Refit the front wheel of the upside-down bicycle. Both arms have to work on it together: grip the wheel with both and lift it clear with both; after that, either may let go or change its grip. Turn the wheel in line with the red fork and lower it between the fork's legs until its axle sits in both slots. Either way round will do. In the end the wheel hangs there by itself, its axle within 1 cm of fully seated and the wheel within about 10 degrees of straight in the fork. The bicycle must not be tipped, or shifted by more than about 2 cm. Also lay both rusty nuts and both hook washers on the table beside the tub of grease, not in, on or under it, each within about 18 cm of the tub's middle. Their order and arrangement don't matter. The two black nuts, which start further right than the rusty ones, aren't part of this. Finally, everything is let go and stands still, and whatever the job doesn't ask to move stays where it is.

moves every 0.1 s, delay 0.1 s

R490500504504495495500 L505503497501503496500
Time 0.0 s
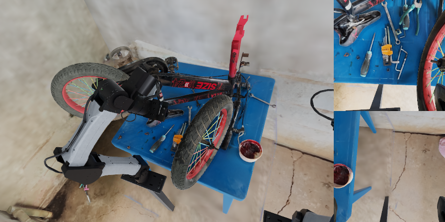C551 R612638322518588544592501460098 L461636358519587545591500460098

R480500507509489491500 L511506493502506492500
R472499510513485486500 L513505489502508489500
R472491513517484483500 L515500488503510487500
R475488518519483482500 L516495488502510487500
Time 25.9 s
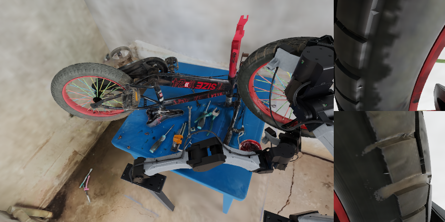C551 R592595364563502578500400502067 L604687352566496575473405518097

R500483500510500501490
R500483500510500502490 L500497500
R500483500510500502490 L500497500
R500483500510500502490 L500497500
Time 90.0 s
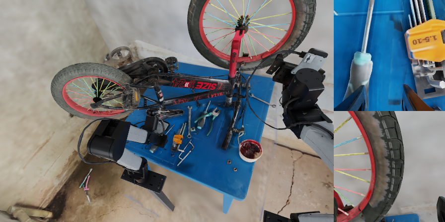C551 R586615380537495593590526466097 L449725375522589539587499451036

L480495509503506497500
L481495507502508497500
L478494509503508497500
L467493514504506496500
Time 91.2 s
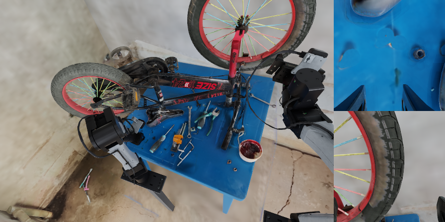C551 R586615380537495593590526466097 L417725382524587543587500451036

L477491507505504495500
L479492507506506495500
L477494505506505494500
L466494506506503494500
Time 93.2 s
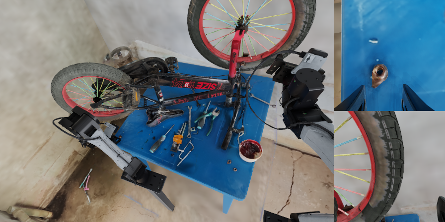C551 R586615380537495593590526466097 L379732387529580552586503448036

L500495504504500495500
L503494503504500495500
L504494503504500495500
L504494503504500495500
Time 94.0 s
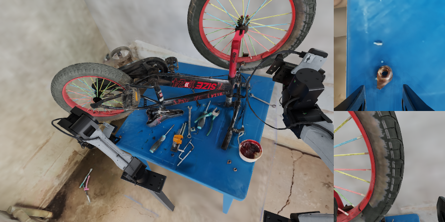C551 R586615380537495593590526466097 L379731388532577555586501449036

hold
hold
hold
hold
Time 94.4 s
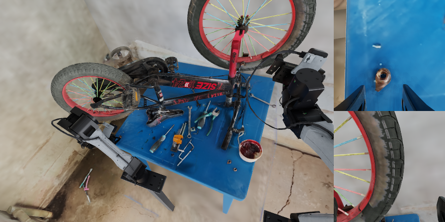C551 R586615380537495593590526466097 L380731388533576556586501448036

hold
L501503504
L502505507
L503506510
L502506511
L501505512
L499504509
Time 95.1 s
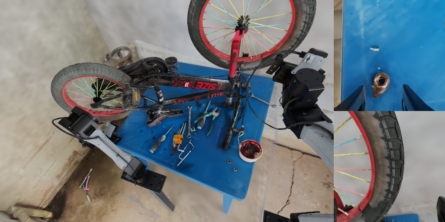C551 R586615380537495593590526466097 L381733390534576555585500448036

L498505507
L499506506
L499506506
L499504505
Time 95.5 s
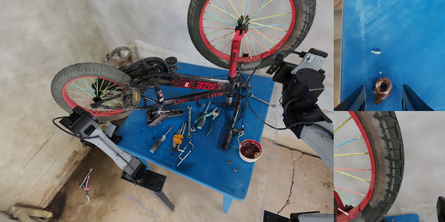C551 R586615380537495593590526466097 L381735391533576555586500448036

L499502504
L498501504
L499501503
L499501503
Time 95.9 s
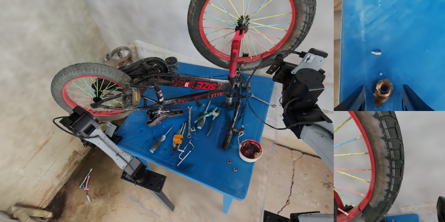C551 R586615380537495593590526466097 L381735391533576556586500448036

L499501502
hold
hold
hold
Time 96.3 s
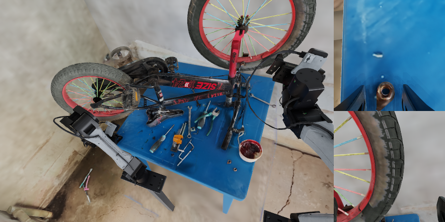C551 R586615380537495593590526466097 L381735392533576556586501449036

hold
hold
hold
L501501499499500500472
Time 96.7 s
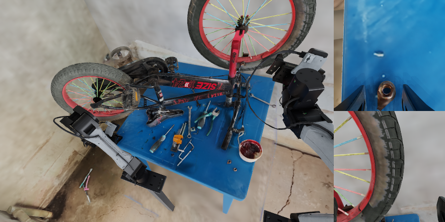C551 R586615380537495593590526466097 L381735392532577556586501449036

L501501500500500499472
L501500500500500499485
hold
hold
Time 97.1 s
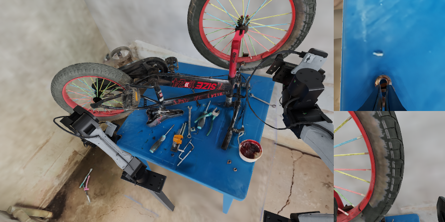C551 R586615380537495593590526466097 L381735392532577555586501449006

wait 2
L494483490
L487467480
L489468482
L490472489
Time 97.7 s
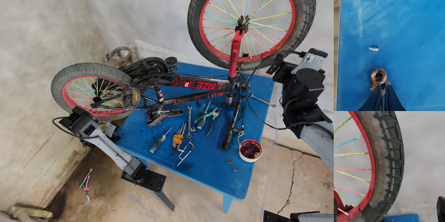C551 R586615380537495593590526466097 L379732388533577555587498450006

L498482497502502502500
L503490499
L502490500
L501490500
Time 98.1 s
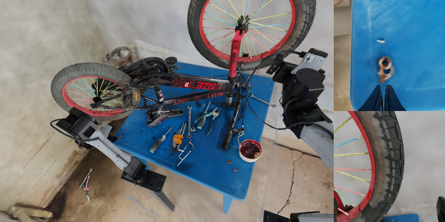C551 R586615380537495593590526466097 L378730387533577555587499450006

L500491501
L500493501
L501497500
hold
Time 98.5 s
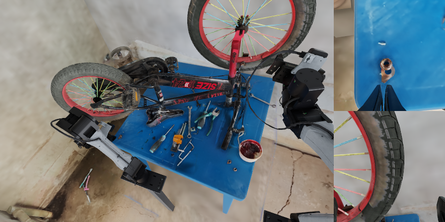C551 R586615380537495593590526466097 L377727387532577555586501449006

hold
L501500500500500499531
L501500500500500499531
L500500500500500500517
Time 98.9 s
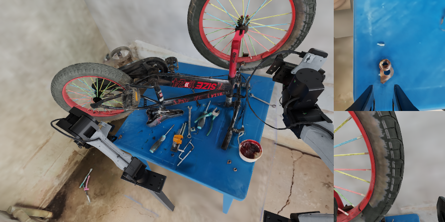C551 R586615380537495593590526466097 L378727387532577555586500449036

hold
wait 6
L503505508501499500500
L507510515502499499500
L507510514
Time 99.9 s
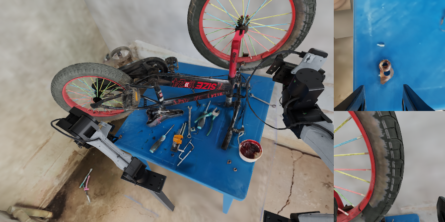C551 R586615380537495593590526466097 L379727388532576556586502449036

L508512515501498498500
L507515513501497497500
L509517512500497496500
L509517510500497496500
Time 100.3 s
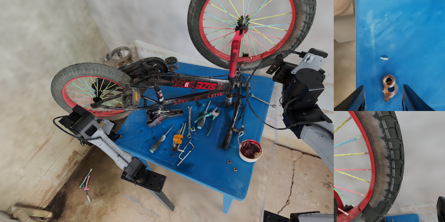C551 R586615380537495593590526466097 L381729393532575558586503449036

L506517507499497496500
L504517504499497497500
L504518503499498497500
L505518503499498497500
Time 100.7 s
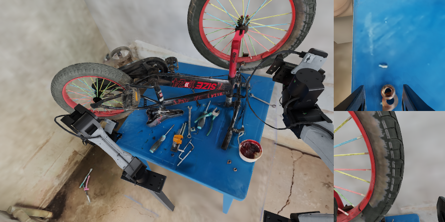C551 R586615380537495593590526466097 L381731395531575559587503450036

L506518503499499497500
L506517502499499497500
L505514501499499497500
L504512500498499497500
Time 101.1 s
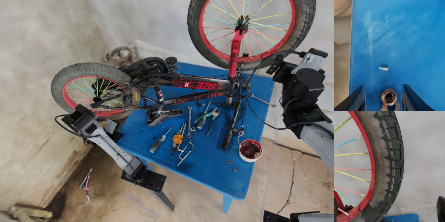C551 R586615380537495593590526466097 L382733396531574559587503450036

L504511499498499497500
L505511499498499497500
L505511499498499497500
L504509499
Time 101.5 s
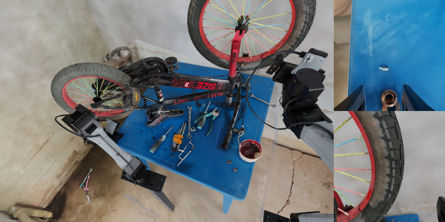C551 R586615380537495593590526466097 L382735396532575559587501451036

L502504499
hold
hold
hold
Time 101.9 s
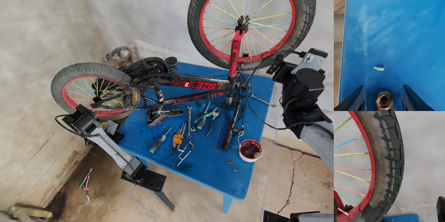C551 R586615380537495593590526466097 L383736395533575558587500451036

L500500500500500500472
L500500500500500500472
L500500500500500500485
L500500500500500500494
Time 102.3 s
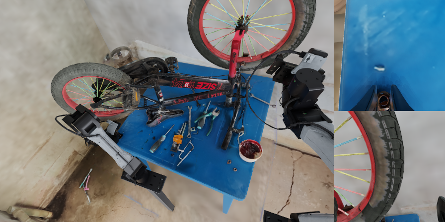C551 R586615380537495593590526466097 L383736395533575558587500451015

L500500500500500500494
L500500500500500500494
L494484489
L487468478
L489468481
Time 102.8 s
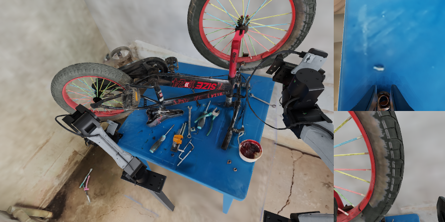C551 R586615380537495593590526466097 L383735393534575557587498451014

L489472488
L496483498502503502490
L499490500501503501490
L497490501502502502490
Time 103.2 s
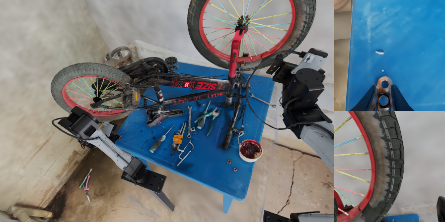C551 R586615380537495593590526466097 L381730390533575558588498452014

L496490502502501502490
L495491503502501502490
L496492503
L496494502
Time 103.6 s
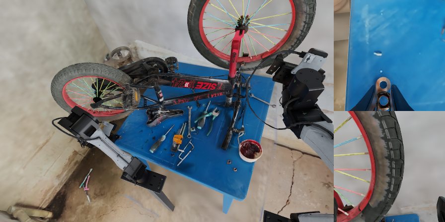C551 R586615380537495593590526466097 L380728390533574558587500451014

L499497500
hold
hold
hold
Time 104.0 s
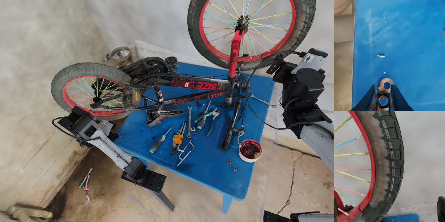C551 R586615380537495593590526466097 L380728390533574558587500450014

L514495499499500501490
L527489497497500502490
L538485495496500502490
L528490497496500502490
L526498495494498502490
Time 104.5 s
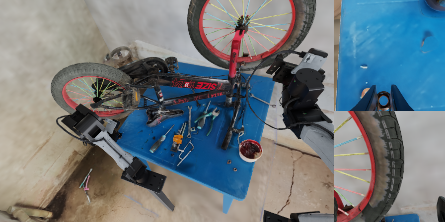C551 R586615380537495593590526466097 L390721390534575557585501447014

L529504491493497502490
L538504488492497503490
L528503493493497503490
L524503495494497504490
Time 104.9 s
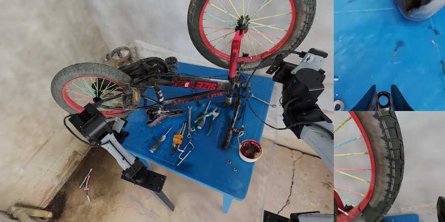C551 R586615380537495593590526466097 L403720387535577553584499446014

L525505493494496504490
L535506489493496504490
L526505492494496503490
L523506494495495504490
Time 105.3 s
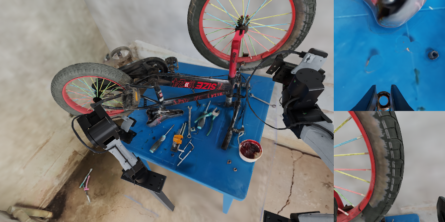C551 R586615380537495593590526466097 L415719385535580549583498444014

L524507493494494504490
L533508490494495504490
L523506493495495504490
L520506494496493504490
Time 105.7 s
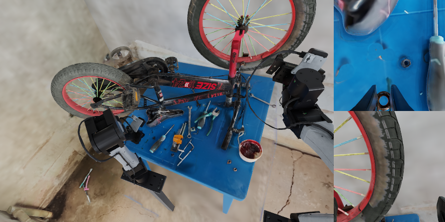C551 R586615380537495593590526466097 L427720381534583544582497442014

L522507494496493504490
L531507491496494504490
L521506494497493504490
L519505495497491504490
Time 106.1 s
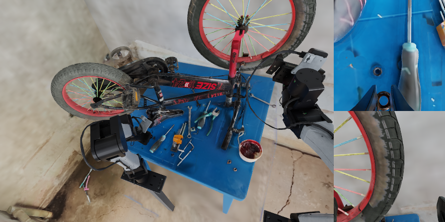C551 R586615380537495593590526466097 L438720378534585541580496441014

L522506495497491504490
L530506493497492504490
L519505496498492503490
L517505497500490503490
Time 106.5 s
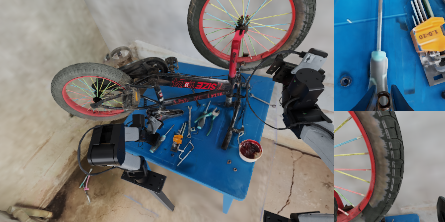C551 R586615380537495593590526466097 L450721374533587536579495439014

L520504496501489503490
L530504492501492504490
L519502498501490503490
L518501500502488502490
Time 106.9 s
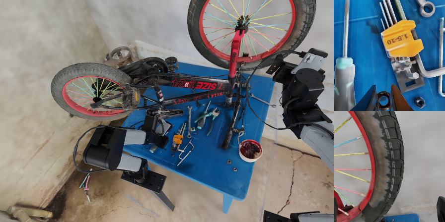C551 R586615380537495593590526466097 L460722369532589533578495438014

L521501500503488502490
L532500497504491502490
L522500502504490501490
L522498505506488501490
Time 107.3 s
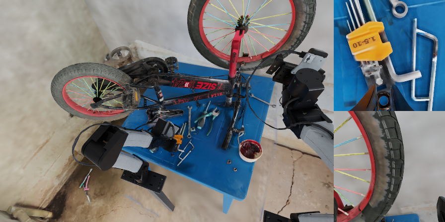C551 R586615380537495593590526466097 L469723363531590531578494438014

L526497504507488500490
L535497499507491500490
L526496504507490499490
L525496504508489498490
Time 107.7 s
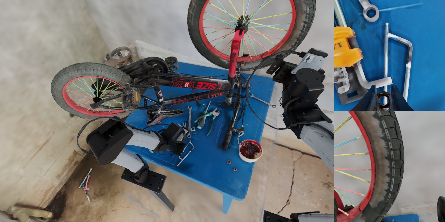C551 R586615380537495593590526466097 L479723358530590532579496439014

L528496500508489498490
L535497495508491498490
L527497501508490498490
L525497501509489498490
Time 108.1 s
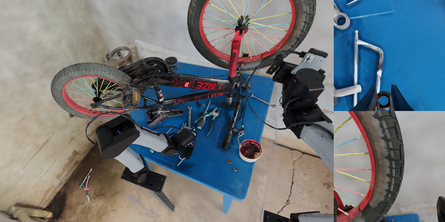C551 R586615380537495593590526466097 L489722353531589535579496439014

L527498497509489498490
L534498492509491498490
L525499497508491498490
L521501498509490498490
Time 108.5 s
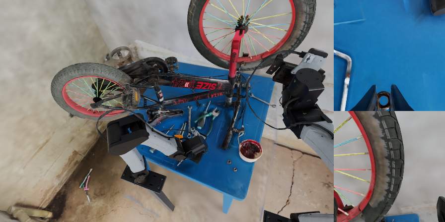C551 R586615380537495593590526466097 L500721348533586538580496440014

L521503495510491499490
L529504489510492499490
L523502494509492498490
L522503496510491498490
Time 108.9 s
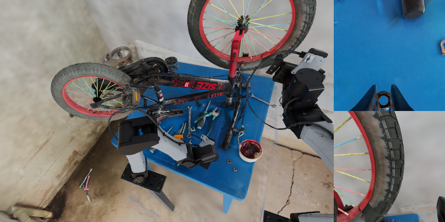C551 R586615380537495593590526466097 L510722341534585541581496441014

L521506494510491499490
L527508489511492499490
L520506493510493498490
L519508495510493498490
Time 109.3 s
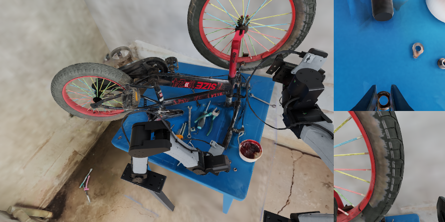C551 R586615380537495593590526466097 L519723334535582544581496442014

L519512495511492499490
L524515491511493499490
L519513492510494498490
L512515498510494498490
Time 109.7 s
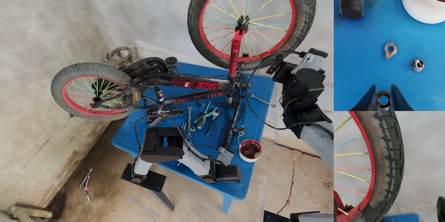C551 R586615380537495593590526466097 L528726328536581547582497443014

L507516504509493499490
L506519505509494500490
L505517504509495499490
L503514504509496499490
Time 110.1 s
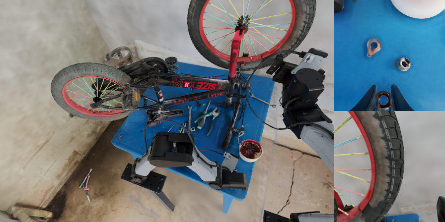C551 R586615380537495593590526466097 L531731326535580549583498445014

L503512505508496499490
L504510506508496498490
L505510506508496498490
L503511506508496498490
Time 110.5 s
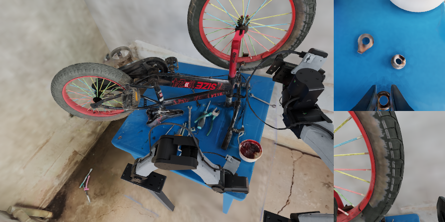C551 R586615380537495593590526466097 L532733324535579550583499445014

L503511506508496498490
L501509507508496498490
L501506508508496498490
L500505509507496498490
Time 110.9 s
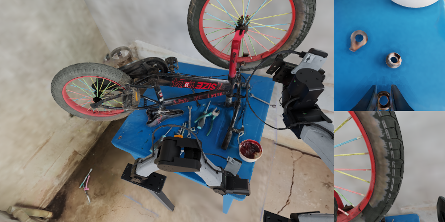C551 R586615380537495593590526466097 L533735324534579551583499445014

L499505509507496498490
L498505509507496498490
L498505509507496498490
L498504508507497499490
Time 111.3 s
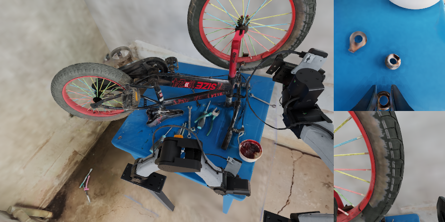C551 R586615380537495593590526466097 L533735324534578553584499446014

L499502506505498499490
L499502506504498500490
L498502505503499500490
L498502503
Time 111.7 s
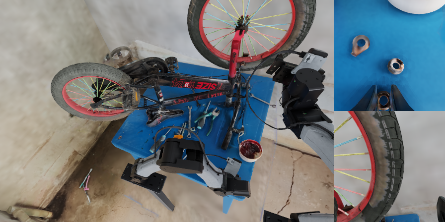C551 R586615380537495593590526466097 L534735325535575556585500447014

L497502502
L497502501
L497502501
L497502501
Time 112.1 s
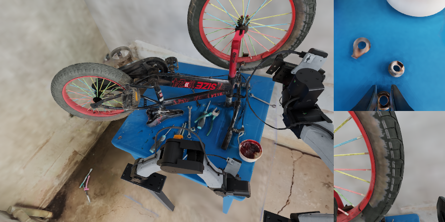C551 R586615380537495593590526466097 L534735326535574557585500448014

L497502501500500501517
L497502500500500501517
L497502500500500501514
hold
hold
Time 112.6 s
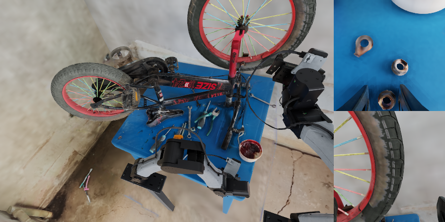C551 R586615380537495593590526466097 L533736326534575557585501448030

hold
L501489500
L500481500
L485468510497501502506
L471456519494502502506
L466456523492502501500
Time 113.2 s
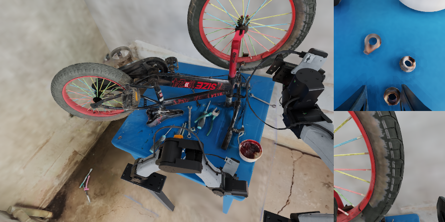C551 R586615380537495593590526466097 L527732328531577556585504447036

L470464524491502500500
L472478519491504501500
L480488510493505502500
L481489510493505500500
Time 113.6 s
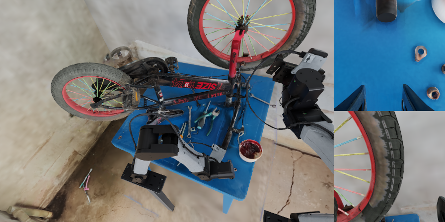C551 R586615380537495593590526466097 L514724337528581551586503448036

L482487512493505499500
L474486518493504499500
L486486513494504497500
L487488512495505497500
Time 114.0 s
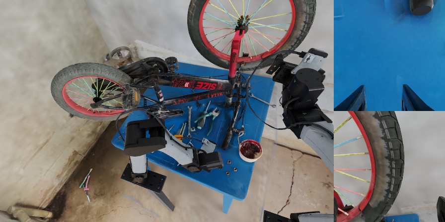C551 R586615380537495593590526466097 L504723343525585547585504448036

L484490513495506497500
L475491518494505497500
L485490513496504496500
L488490512496506496500
